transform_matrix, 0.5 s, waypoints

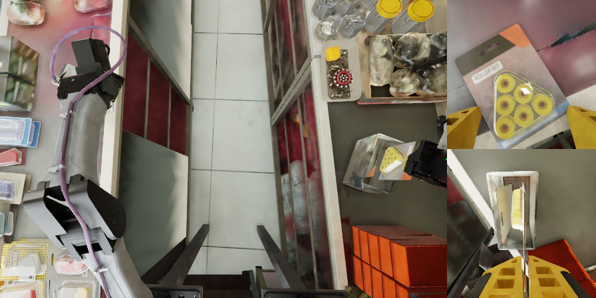R 339 -380 143, 1 0 -100, -37 -93 0, 2. L 535 369 26, 20 51 -84, 93 -38 -1, 82. Camera 306 -2 697, 13 4 -99, 1 -100 -4
right matrix: 0.930 -0.367 0.011 0.339 -0.367 -0.930 -0.003 -0.380 0.012 -0.001 -1.000 0.143; gripper: 0.002
left matrix: 0.324 0.925 0.196 0.535 0.775 -0.379 0.505 0.369 0.542 -0.012 -0.840 0.026; gripper: 0.082

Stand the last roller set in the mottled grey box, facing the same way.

right matrix: 0.934 -0.358 0.006 0.344 -0.358 -0.934 -0.017 -0.365 0.012 0.014 -1.000 0.066; gripper: 0.000
left matrix: 0.348 0.913 0.213 0.538 0.779 -0.408 0.475 0.368 0.521 0.001 -0.854 0.012; gripper: 0.050
